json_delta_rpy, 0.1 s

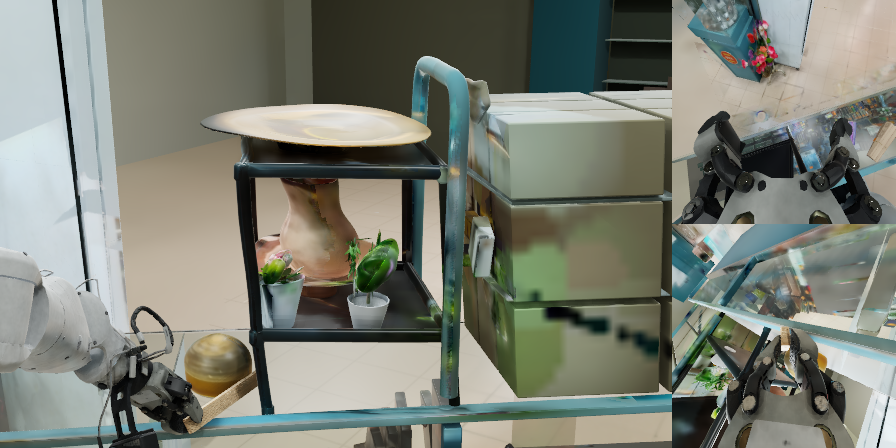R 199 -634 31, 29 -62 -73, 45 76 -47, 12. L 555 329 422, 78 -24 -57, -30 -95 -1, 120. Camera -890 -759 622, 96 -7 -27, -8 -100 -1

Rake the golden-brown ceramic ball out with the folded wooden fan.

{"right": {"position": {"x": 6.7, "y": 15.1, "z": -0.2}, "rotation": {"roll": 1.6, "pitch": -0.9, "yaw": 0.1}, "grip": 0.00}}
